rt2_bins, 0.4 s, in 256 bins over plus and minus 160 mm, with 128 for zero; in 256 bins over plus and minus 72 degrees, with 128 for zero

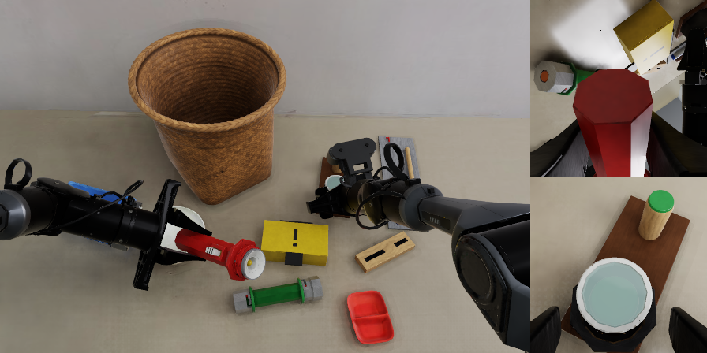R 484 -159 44, 59 16 -79, 27 -96 1, 72. L 334 81 116, 7 -83 -55, 83 -26 49, 34. Camera -15 -27 723, 63 1 -78, 2 -100 0

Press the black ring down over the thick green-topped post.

0 125 127 133 135 106 128 97 128 128 128 128 128 128 255
